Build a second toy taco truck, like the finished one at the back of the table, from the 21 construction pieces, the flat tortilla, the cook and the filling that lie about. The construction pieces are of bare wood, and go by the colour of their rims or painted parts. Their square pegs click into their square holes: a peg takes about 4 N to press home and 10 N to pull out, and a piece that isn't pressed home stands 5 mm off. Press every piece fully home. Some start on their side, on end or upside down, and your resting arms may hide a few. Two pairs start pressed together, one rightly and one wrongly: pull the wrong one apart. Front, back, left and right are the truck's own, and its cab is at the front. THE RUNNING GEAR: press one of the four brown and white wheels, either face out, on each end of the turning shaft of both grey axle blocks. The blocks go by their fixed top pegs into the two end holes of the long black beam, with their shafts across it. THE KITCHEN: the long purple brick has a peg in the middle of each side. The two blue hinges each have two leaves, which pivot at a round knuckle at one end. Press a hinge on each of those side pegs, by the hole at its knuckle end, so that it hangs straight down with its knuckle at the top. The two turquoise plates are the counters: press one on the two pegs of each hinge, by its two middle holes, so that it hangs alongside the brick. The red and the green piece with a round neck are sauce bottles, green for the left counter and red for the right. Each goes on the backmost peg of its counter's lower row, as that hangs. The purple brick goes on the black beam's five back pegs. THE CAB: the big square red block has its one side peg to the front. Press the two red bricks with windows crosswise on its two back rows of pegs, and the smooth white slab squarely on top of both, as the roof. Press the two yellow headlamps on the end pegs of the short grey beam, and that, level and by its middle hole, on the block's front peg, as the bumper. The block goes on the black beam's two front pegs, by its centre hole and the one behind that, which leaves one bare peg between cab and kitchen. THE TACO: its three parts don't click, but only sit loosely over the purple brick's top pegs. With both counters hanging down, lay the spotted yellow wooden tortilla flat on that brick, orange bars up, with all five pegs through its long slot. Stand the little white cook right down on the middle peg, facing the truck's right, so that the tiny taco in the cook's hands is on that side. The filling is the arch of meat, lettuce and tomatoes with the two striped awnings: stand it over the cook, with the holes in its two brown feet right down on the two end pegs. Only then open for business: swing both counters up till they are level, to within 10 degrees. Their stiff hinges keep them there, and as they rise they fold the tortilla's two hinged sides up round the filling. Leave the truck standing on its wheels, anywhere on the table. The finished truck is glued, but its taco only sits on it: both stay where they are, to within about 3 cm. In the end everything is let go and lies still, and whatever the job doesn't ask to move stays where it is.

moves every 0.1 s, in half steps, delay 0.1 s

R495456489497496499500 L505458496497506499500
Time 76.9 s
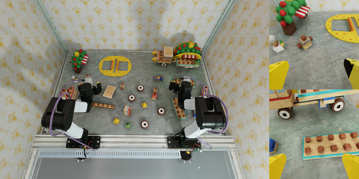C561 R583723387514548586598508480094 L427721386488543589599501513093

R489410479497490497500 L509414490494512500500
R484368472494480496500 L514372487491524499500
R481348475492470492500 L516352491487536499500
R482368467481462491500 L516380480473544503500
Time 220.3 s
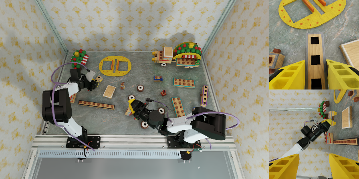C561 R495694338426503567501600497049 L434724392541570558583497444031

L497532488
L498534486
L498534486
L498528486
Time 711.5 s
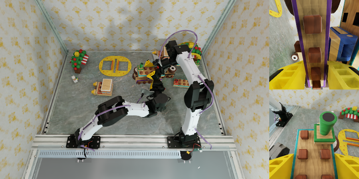C561 R519673376412545487485498599063 L533690374487497599513401499031

R497538499496496491490 L495540498497498508490
R497540499496496491490 L495542498495498509490
R497540499496498491490 L493542499495498509490
R497542499496498491490 L493544499495498509490
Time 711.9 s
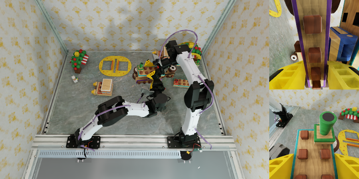C561 R519673376411544487485498599063 L533690374487497599513401499031

R498542501496496491490 L493542499495498509490
R498542501496496491490 L493542499496498510490
R498542501496496491490 L493542499494498511490
R498542501496496491490 L493542499494498511490
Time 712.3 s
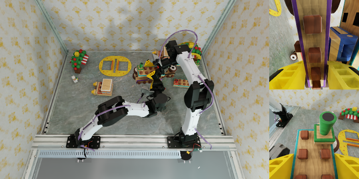C561 R519673376411544487485498599063 L533690374488497599511401498031

R497542499496498491490 L493540499495498513490
R497538499496496491490 L493538499495498513490
R497534499497496493490 L493534499496496510490
R498526501500498494490 L496526500498496510490
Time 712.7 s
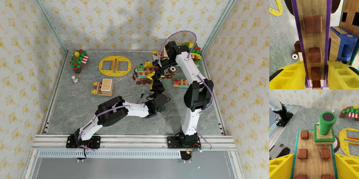C561 R519675376412545486484500599063 L533692374489498599513401499031

R498522501500498496490 L496520500497496508490
R498522501500498496490 L496520500497496508490
R498520501 L496518500499496507490
R498518501 L496516502499496507490
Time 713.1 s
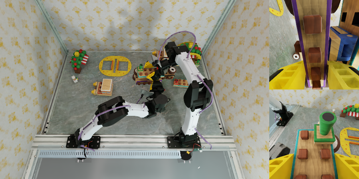C561 R519676376412546486484501599063 L533693374489498599513401500031

R498518501 L496516502499496507490
R500518500502498495520 L496514502499496507490
R498518501502498495520 L496514502499496507490
R498516501502498495518 L496514502498496505490
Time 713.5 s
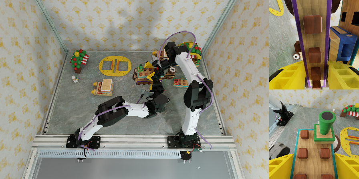C561 R518677376413547485484502599073 L533693374489498599514401500031

R500498506 L496516502
R504494509 L498514501
R503494507 L498514501
R511488511 L498514501
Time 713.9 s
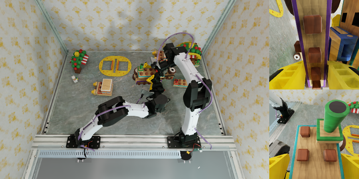C561 R518679375414549484483502598082 L533693374489498599516401500031

R519482509 L498510501
R527472519510500504500 L498508501
R537464530518500506500 L498506501
R536464528518502507500 L470496495491506510490
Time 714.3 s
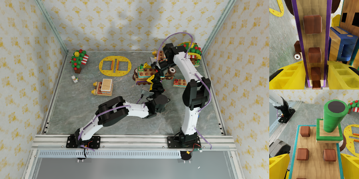C561 R519679376415549482481503598082 L533694374489498599515401500031

R530466520516504506500 L441488490484512518490
R518470507511502506500 L427480487483514520490
R507466501509500507500 L416464486479518522490
R503464501510500509500 L413472485477520527490
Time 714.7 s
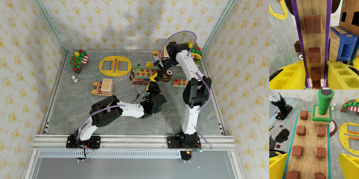C561 R522679379415550485482500598082 L527693372494504600520402505031

R503470503511500506500 L418490485476520530490
R520476491503510503476 L411492484476520530490
R536484476495520498476 L409500480474522531490
R545488472493526494487 L413510474475522534490
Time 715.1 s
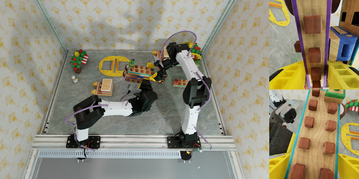C561 R522679377414548483483505598070 L516688371504514599529405512031

R564492473501532487491 L396510475476516536490
R581498476502538480491 L369508484478508540490
R589508484501540476491 L353514492482498545490
R586512503506534474490 L353518512491482545490
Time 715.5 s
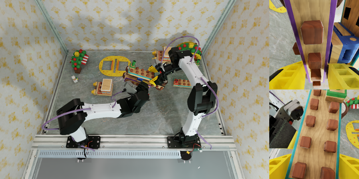C561 R523678369412545486492514599068 L515686363530527591536408516031

R582516520511526474490 L353526527500466546490
R581522527512522473490 L353530536504456546490
R579522527515520474490 L351528537506452545490
R578522526515520474490 L348528536508450544490
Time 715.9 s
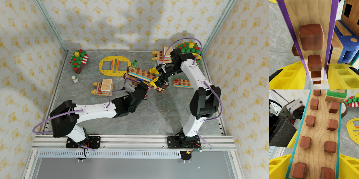C561 R524677367411544489496517598068 L516685361540531587537408515031

R578520526517518473490 L348528536508450544490
R576520526517518473490 L348526536508450544490
R576518526517518473490 L349526538508450544490
R576518526517518473490 L349526538508450544490
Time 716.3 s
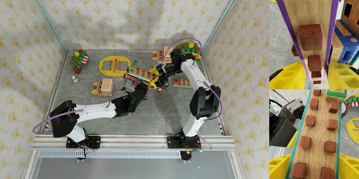C561 R524677367411544489496518598068 L516686361540531586537409516031

R576518526517518473490 L349526538508450544490
R576518526517518473490 L349526538508448544490
R576518526517518473490 L349526538508448544490
R576518526517518473490 L349526538508448544490
R500500500500500500490 L500500500500500500490
hold
R503500503 L493502503
R506500504 L491502504
R506500504 L491500504
R506500504 L491500504502498506490
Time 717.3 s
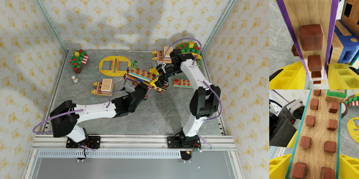C561 R524678367411544488496519598068 L516686361540532586536408517031

R506498504 L491500504502498506490
R506498504504502498519 L491500504502498506490
R506498504504502498519 L492500506502498506490
R505496502504502498514 L493498503
R497492499 L494496502
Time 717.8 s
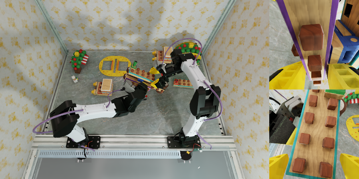C561 R525679368412547489498518598086 L515687361540533586537409517031

R494490496 L496494502
R494488496502498506500 L496494502
R503484497502498506500 L498494501
R513480499 L498494501
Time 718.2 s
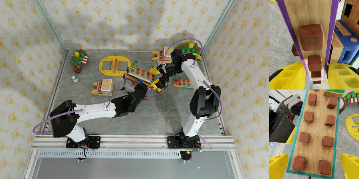C561 R526679368412547490498518598086 L515687361539533586539410517031

R527472502 L498494501
R538468501 L500494500
R530476498493500505500 L500494500
R522486500498498505500 L500494500
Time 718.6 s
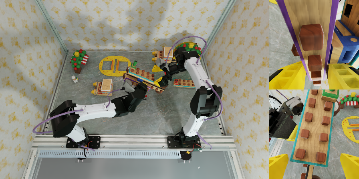C561 R530676370412547492498513599086 L515687361538533586540410516031

R515488505502496504500 L500494500
R514488512506498504500 L500494500
R514488513506498504500 L500496500
R513492510504500505500 L500496500
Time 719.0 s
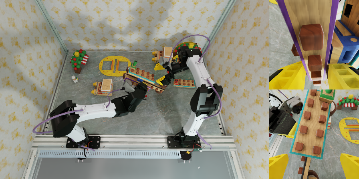C561 R533675371412547494497508600086 L515687361538533586540410516031

R511492511504500505500 L500496500
R509492511504500505500 L500496500
R508492514506498504500 L500496500
R507492512 L500496500
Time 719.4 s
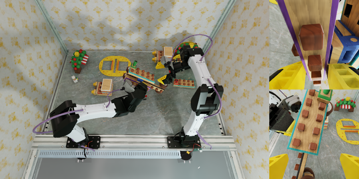C561 R535674373412547496497503600086 L515687361538532586539410516031

R504494505
R502496499494500502500
R500496496493500503500
R500496496493500503500
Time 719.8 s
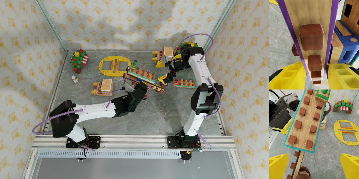C561 R535674375412547497496499600086 L515686361539532587538409516031

R501496497493502503500
R499496498493502503500
R499496498494502502500
hold
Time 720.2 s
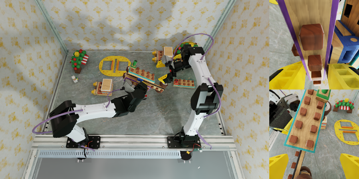C561 R536673374412547496496501600086 L515686361539532587538409516031

hold
hold
hold
hold
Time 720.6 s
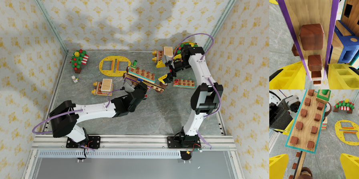C561 R535673374411546496496502600086 L515686361539532587538409516031

hold
L497484499503502516490
L495466498502504532490
L486452497504506546490
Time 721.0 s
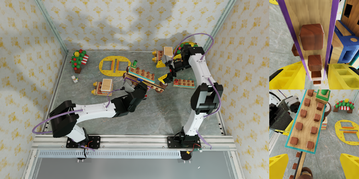C561 R535673374411546496497502600086 L515686361538532586541410516031

L480436498506506554490
L467438494503506559490
L456450495501506565490
L447468492499508570490
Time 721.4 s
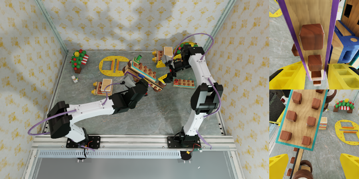C561 R535673374411546496497503600086 L514676361536536586557419511031

L438478492498508572490
L431482490496510573490
L429478491495510571490
L426478490495512570490
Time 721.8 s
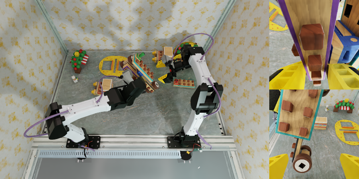C561 R535673374411546496497503600086 L507671361529545585578438507031

L425478488494512568490
L422484485491514567490
L421488483489516567490
L421492483487518566490
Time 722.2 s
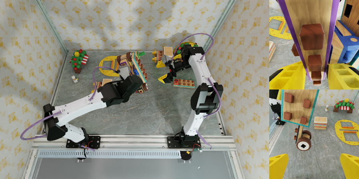C561 R535673374411546496497503600086 L498666360520552583592461502031

L421494482484520565490
L422496479482522564490
L421500477480522565490
L421502477479524563490
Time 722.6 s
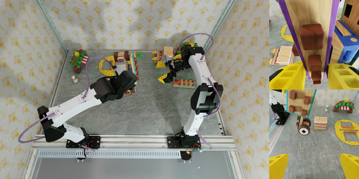C561 R535673374411546496497503600086 L488664360512560579599486496031

L420506475476524562490
L417508474474526561490
L419508473474526561490
L419510473471528560490
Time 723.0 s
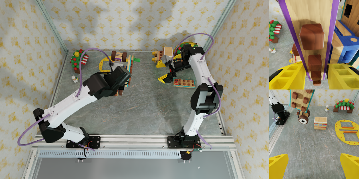C561 R535673374411546496497503600086 L477663359504567574598510486031

L418514472470528558490
L418518470467530555490
L420520469464530554490
L421522468464532552490
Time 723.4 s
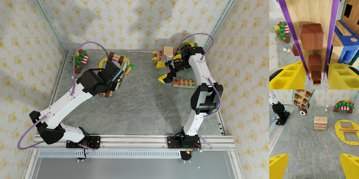C561 R535673374411546496497503600086 L466664359495574567591531473031

L423524467463534551490
L424528465460536549490
L423534463457536548490
L427544461452538546490
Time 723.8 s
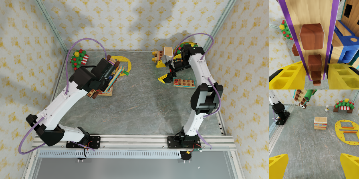C561 R535673374411546496497503600086 L455665358488579560579544458031

L429552461450538545490
L433562459447540544490
L436568456444540543490
L440572456443542539490
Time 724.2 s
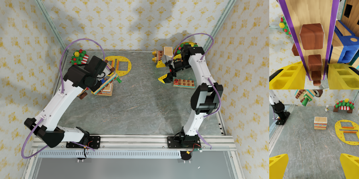C561 R535673374411546496497503600086 L445669358481584551563550441031

L442574455441542536490
L448576455440542532490
L453576455438542528490
L462580455438544524490
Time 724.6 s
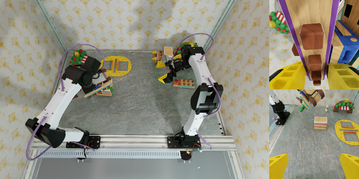C561 R535673374411546496497503600086 L435677357475588539544547423031

L465584458437544520490
L473590462435544517490
L479592465435542515490
L486598467433544511490
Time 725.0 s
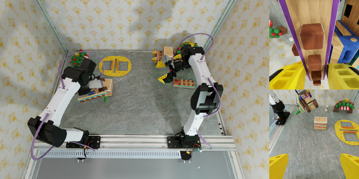C561 R535673374411546496497502600086 L429685355471592527525535410031

L491600465430544508490
L494588461437538505490
L500576459442532503490
L503566455446526501490
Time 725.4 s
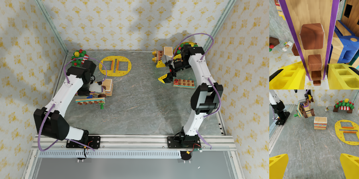C561 R535673374411546496497502600086 L426696357470594516507519402031

L501564452445524499490
L500566450450516500490
L499568446454510500490
L500568444459506500490
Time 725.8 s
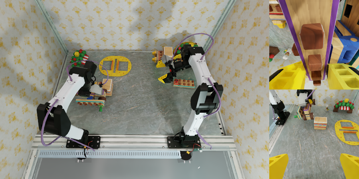C561 R535673374411546496497502600086 L426702358471595512496512401031

L502564443461502499490
L501554445461500499490
L502542447463500500490
L501534445463500500490
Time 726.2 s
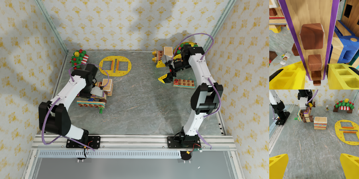C561 R535673374411546496497502600086 L426707358471595512495511401031

L499536442461500501490
L500542437461500501490
L500546437460500502490
L498548438460500502490
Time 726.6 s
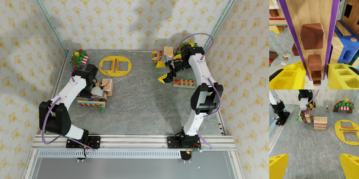C561 R535673374411546496497502600086 L426709359471595513495512401031

L498542440461500501490
L498544440461500501490
L498544438461500501490
L498542438461500501490
